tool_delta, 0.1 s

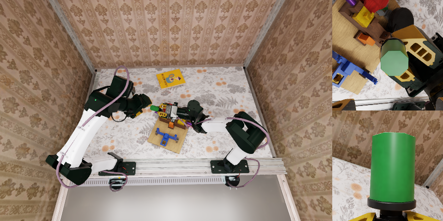R -53 740 421, -98 0 20, 18 -49 85, 18. L -115 649 382, 52 78 34, 73 -61 31, 53. Camera 958, -2 87 49, 100 3 0

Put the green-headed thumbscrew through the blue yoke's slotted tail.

R512505497498504497482 L499506505496497500501
